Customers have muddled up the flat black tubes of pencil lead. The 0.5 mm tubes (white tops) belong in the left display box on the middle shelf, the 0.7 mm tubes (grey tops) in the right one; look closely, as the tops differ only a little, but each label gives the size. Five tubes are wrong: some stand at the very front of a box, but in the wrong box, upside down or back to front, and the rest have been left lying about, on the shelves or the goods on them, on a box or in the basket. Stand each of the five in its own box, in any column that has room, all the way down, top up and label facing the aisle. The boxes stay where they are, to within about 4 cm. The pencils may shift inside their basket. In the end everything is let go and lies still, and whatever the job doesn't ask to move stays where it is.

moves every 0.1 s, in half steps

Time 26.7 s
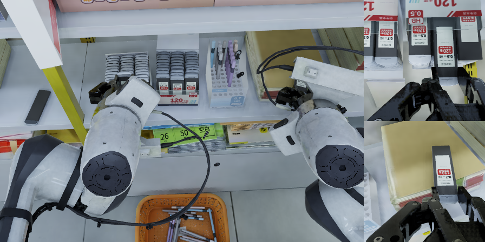C558 R571655367519556580595509471032e616625211 L467648370493548587400499493032e444624203

R464488490503524522490 L502514506
R466488490505526524490 L502504502
R467488488505526526490 L500500500500498500514
R465488488503526526490 L500500500500498500514
R464488490503526526490 L500500500500498500514
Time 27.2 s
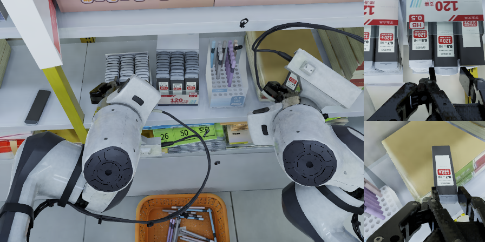C558 R563652364524559577581532451032e609622212 L467649371493550587400499492042e444623204

R464488490503526524490 L498500500500500500508
R464490490503526524490 L498498496
R464490490503526524490 L498496492
R464488490503524526490 L503488474
R464490490505524526490 L504482460
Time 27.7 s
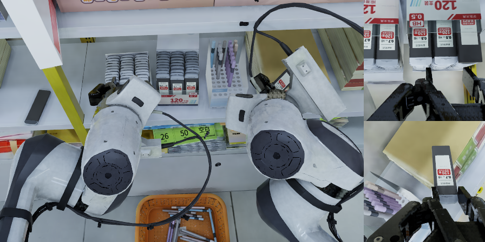C558 R553649362527562574558551436032e603619214 L467647368493549587400499492046e443624201

R464488490505526526490 L493482444498502500500
R464490490503526524490 L479490439494504500500
R466490492501522522490 L461510446490508501500
R472490494503520520490 L450520453488510503500
R478494495503516516490 L452524463490508501500
